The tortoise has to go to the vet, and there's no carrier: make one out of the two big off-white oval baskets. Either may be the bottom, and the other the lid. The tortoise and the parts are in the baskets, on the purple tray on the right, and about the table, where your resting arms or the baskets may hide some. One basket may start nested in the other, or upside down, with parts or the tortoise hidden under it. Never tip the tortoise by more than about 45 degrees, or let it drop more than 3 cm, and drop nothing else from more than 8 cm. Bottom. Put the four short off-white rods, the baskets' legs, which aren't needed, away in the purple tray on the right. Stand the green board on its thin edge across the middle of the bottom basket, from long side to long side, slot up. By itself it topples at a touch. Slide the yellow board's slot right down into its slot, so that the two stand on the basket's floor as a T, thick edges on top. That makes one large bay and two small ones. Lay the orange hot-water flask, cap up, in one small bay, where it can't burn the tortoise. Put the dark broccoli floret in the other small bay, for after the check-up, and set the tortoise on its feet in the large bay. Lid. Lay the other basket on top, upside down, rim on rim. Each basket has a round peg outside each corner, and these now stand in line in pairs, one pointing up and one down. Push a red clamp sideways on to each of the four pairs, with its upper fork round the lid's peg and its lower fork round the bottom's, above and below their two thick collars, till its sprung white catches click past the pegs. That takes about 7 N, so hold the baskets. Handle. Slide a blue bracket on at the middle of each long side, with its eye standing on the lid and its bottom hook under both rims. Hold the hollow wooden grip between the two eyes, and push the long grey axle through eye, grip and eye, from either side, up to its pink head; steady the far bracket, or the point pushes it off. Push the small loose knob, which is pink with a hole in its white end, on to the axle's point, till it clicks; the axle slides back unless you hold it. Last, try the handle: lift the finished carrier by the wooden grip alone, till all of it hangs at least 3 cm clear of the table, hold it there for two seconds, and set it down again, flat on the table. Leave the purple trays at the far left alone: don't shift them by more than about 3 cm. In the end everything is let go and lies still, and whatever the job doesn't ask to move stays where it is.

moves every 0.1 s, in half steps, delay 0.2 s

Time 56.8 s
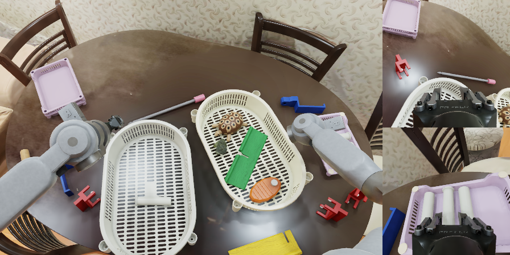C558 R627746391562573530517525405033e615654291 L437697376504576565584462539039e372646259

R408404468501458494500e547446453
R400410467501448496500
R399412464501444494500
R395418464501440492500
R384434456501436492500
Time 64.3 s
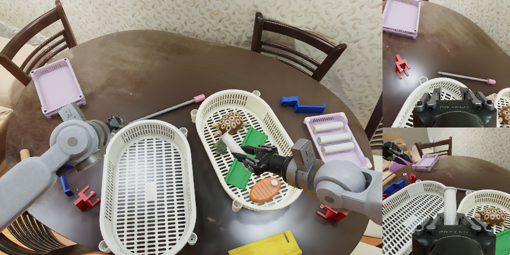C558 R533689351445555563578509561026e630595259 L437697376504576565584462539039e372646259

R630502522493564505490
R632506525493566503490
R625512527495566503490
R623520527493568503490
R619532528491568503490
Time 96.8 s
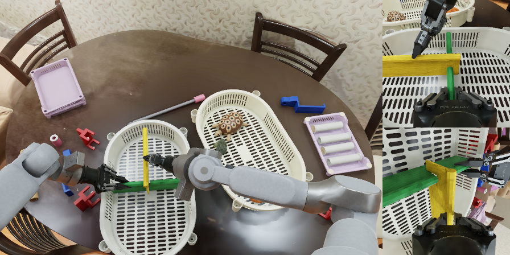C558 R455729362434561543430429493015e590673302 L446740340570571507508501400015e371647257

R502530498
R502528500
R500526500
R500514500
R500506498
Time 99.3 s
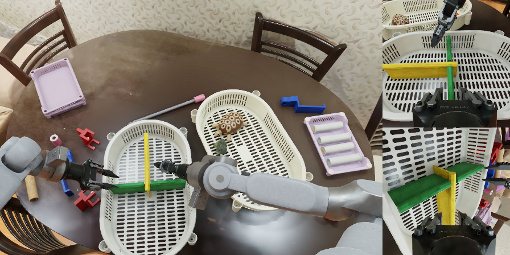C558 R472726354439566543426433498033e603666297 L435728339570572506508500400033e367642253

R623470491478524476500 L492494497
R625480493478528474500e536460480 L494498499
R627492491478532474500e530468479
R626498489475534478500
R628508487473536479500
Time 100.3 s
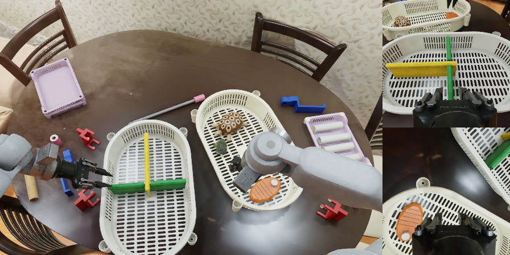C558 R537727345493598518427483566033e620645289 L433726339569572506508501400033e366640252

R594536496479532492500
R577532499483526495500
R549522500490516498500
R536512504494510497500
R514504500
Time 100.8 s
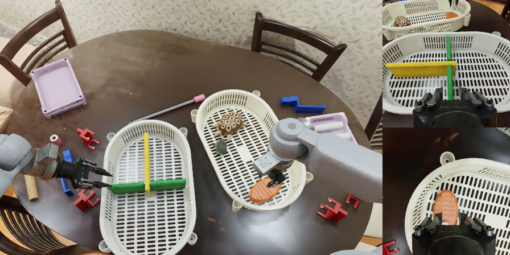C558 R558735343500600501446499584033e623641285 L433726339569572506508501400033e366640252

R506500501e502488502
Re502488502
R503498505
R501498504
hold
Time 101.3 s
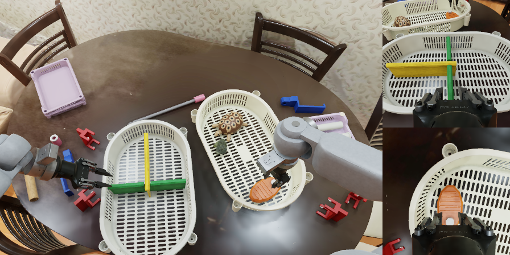C558 R559736343501600499447501585033e624639285 L433726339569572506508501400033e366640252

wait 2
R500498502502500500540
R500498500500500500540
R500500498500500500540
R500500500500500500524
R500500498500500500513
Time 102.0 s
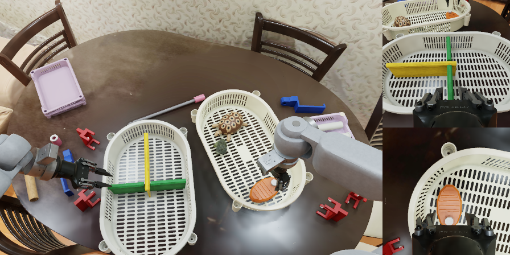C558 R559736343500600500447500585074e624639285 L433726339569572506508501400033e366640252

R500500498500500500505
hold
hold
hold
hold
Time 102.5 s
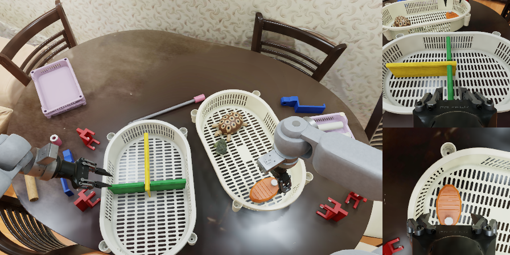C558 R559736343500600500447500585087e623640285 L433726339569572506508501400033e366640252

R500518498
R502536500
R502560498498502500500
R502574498
R503566496
R503550496
R500534500
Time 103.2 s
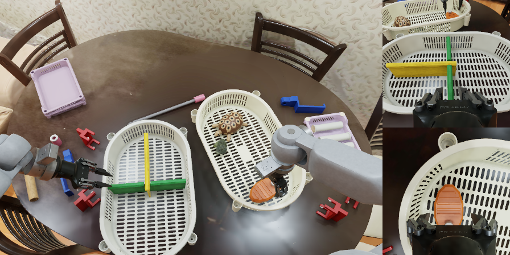C558 R560749343500600500448500586087e622643286 L433726339569572506508501400033e366640252

R498528498
R498516498
R498506498
hold
hold
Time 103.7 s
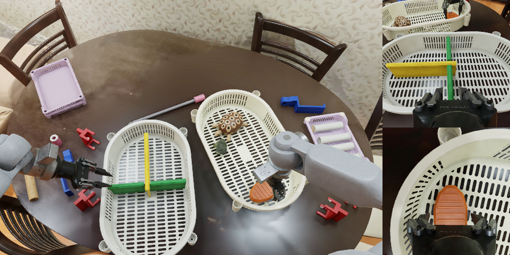C558 R560754343500600500448500586087e621646287 L433726339569572506508501400033e366640252

R500502500500500500460
R500502500500500500460
R500502500500500500460
R500502500500500500460
R500502500500500500460
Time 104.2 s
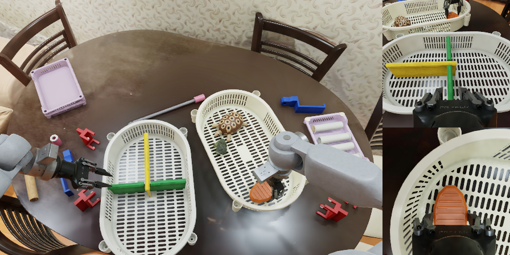C558 R560754343500600500448500586070e621646287 L433726339569572506508501400033e366640252

R500502500500500500460
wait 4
R500486500
R500472500
R496440501
R492414509500500502490
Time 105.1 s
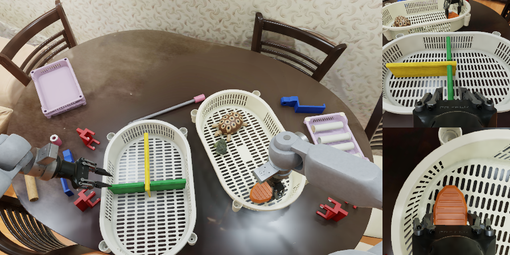C558 R560754343501600499448501586070e621646287 L433726339569572506508501400033e366640252

R470404511499498506490
R453404512499498508490
R431396513498498510490
R420388515498498512490
R404392518498496514490e471492552
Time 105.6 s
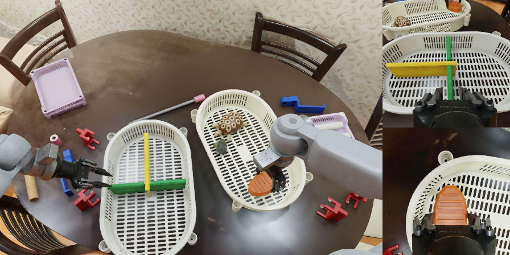C558 R552731343497600495448503585070e621641290 L433726339569572506508501400033e366640252

R399400519496496511490e466462571
R393414518496494510490
R391424520497492508490
R383436521497490506490
R382446525499490504490
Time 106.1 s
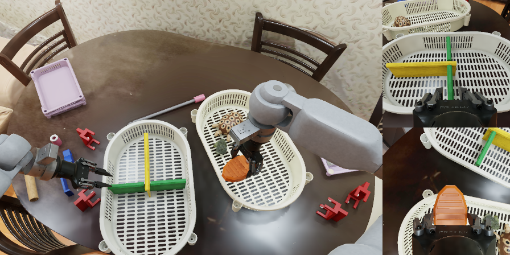C558 R526709345487598489445502583070e610636306 L433726339569572506508501400033e366640252

R376464525500488502490
R375478529500486500490
R383502531503486494490e386474572
R394520537508486491490e384474561
R416542538510488490490
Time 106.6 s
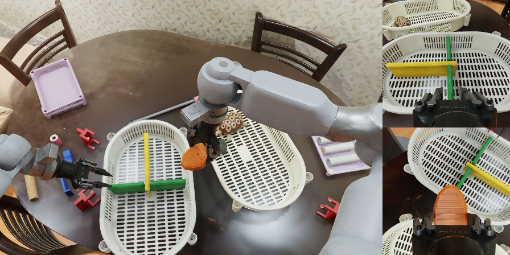C558 R494702352488598487436502576070e587630325 L433726339569572506508501400033e366640252

R430552541510492490490
R447572536510494491490
R456586533510494491490e424498517
R474582524508496491490e437490514
R481562527508496491490
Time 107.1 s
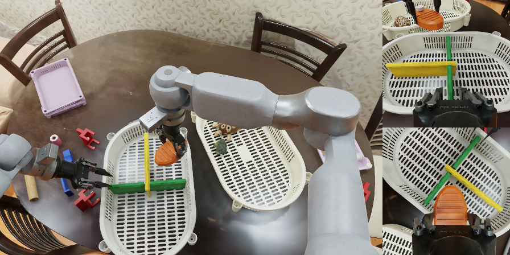C558 R477719361496600495430501571070e564630334 L433726339569572506508501400033e366640252

R486538520505498495490
R490524510
R497510504e489488502
Re495484503
R501494504
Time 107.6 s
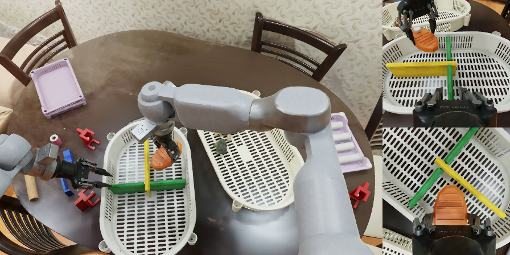C558 R473730364500600499429501570070e555630336 L433726339569572506508501400033e366640252

R497492504
R497494504
R498496502
hold
hold
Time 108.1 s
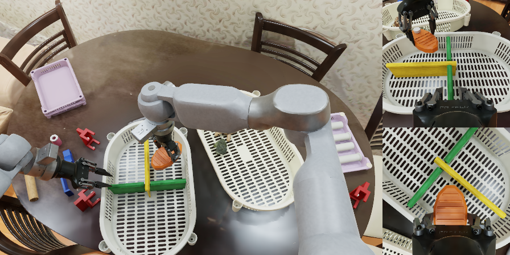C558 R474729365500600499429501570070e553630336 L433726339569572506508501400033e366640252

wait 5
R499512504502500498490
R498526510505500497490
R500558514505500495490
R503580517503500492490
R505584509e468534497
R504576503
R506556501
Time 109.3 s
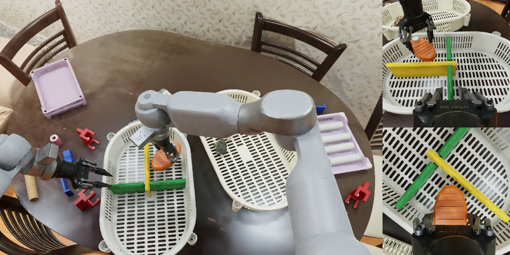C558 R472742368504600503428501569070e548634335 L433726339569572506508501400033e366640252

R506542499
R504530501
R504526499
R504516499
R502508498
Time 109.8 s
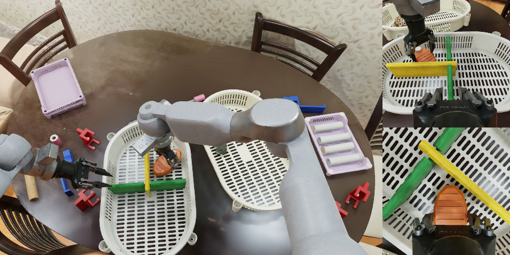C558 R473751368504600503428501570070e545639334 L433726339569572506508501400033e366640252

R502504500
R502504500
R502504500
R502504500
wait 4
R500500500500500500520
R500500500500500500520
R500500500500500500517
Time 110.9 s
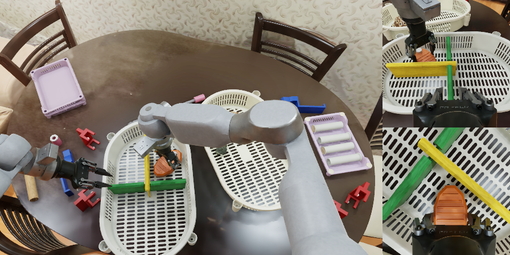C558 R473752368504600503428501570071e545640334 L433726339569572506508501400033e366640252

R500500500500500500506
hold
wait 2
R500484500
R500468500
R498440500
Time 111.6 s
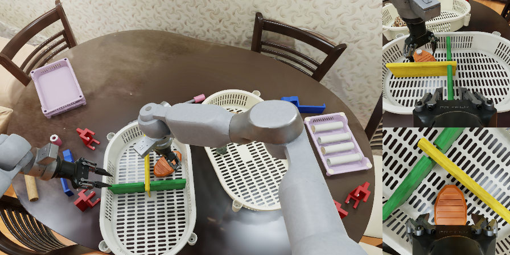C558 R473752368504600503428501570088e545638334 L433726339569572506508501400033e366640252

R498420498
R504416503500502502500
R513424506499502504500
R544440516497508508500
R565448523494510509500
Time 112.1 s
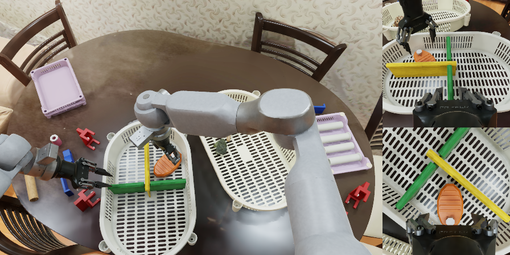C558 R474735368504600502429501570088e552631335 L433726339569572506508501400033e366640252

R599464537492514513500
R611472541489518516500
R626490548489522514500e604490471
R624500548489520516500e588496470
R622518547489520514500
